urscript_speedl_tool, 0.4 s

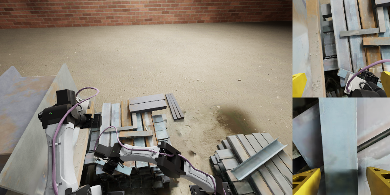R -212 841 274, -31 94 10, 32 0 95, 59. L -287 540 366, -3 87 49, 100 1 5, 94. Camera 858, -1 71 70, 100 1 0

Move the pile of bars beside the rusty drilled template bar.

speedl(in_tool([0.035, 0.000, -0.105, 0.00, 0.00, 0.00]), a=5) # right
rq_move(96) # right
speedl(in_tool([0.000, 0.000, 0.000, 0.00, 0.00, 0.00]), a=5) # left
rq_move(0) # left
